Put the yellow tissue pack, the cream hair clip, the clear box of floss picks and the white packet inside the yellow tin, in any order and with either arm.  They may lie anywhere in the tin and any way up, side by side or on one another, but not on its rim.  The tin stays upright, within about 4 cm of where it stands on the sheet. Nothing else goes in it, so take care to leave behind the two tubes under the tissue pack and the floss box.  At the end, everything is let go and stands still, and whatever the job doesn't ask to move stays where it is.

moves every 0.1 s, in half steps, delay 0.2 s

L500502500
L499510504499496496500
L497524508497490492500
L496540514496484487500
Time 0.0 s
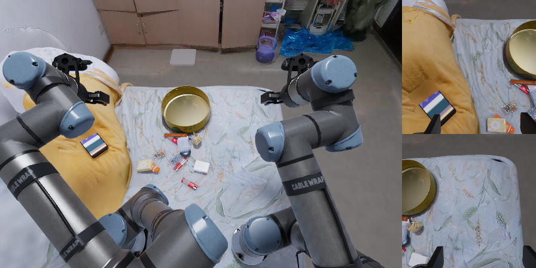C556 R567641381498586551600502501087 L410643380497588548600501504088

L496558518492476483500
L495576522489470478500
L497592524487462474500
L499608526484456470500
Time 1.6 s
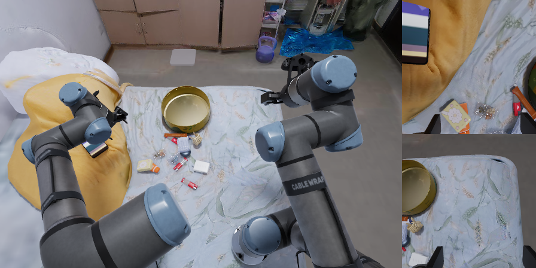C556 R567641381498586551600502501087 L418703386512597520553477582088

L556642457468436486500
L555630453469440490500
L551618452471444492500
L547604452474450495500
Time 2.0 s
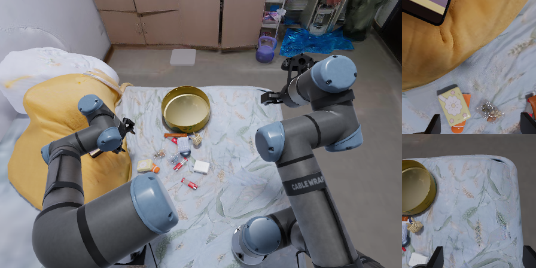C556 R567641381498586551600502501087 L424720381514599510528487595088

L542590455476456497500
L537576461480462497500
L531560466484470498500
L522542475488478498500
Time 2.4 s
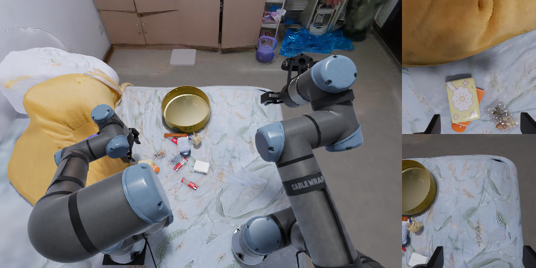C556 R567641381498586551600502501087 L429730376515599503510495599088

L514528484492486499500
L507516491496492499500
L505508495
L503504496
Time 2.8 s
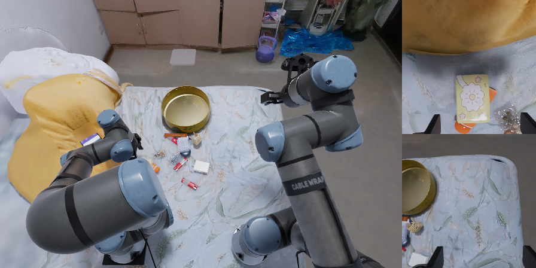C556 R567641381498586551600502501087 L431735374515599500502500600088

hold
hold
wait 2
L502512498500500502482
L504524497499500504482
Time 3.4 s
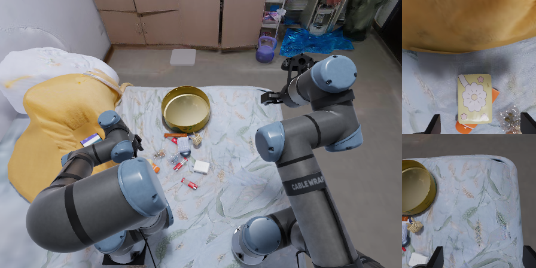C556 R567641381498586551600502501087 L432736373515599500501500600088

L507534495501500504482
L507542493501498504490
L507536495
L504538497
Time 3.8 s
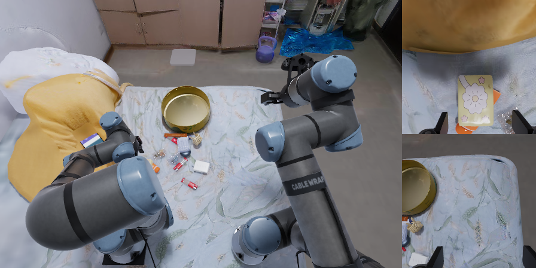C556 R567641381498586551600502501087 L432739373514599500500500600069

L504540497
L506544499
L506548499
L506538499
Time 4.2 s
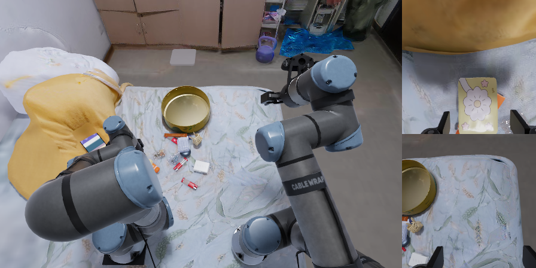C556 R567641381498586551600502501087 L433744372513599501500499600069

L504530499
L502520500
L502518500
L502518500
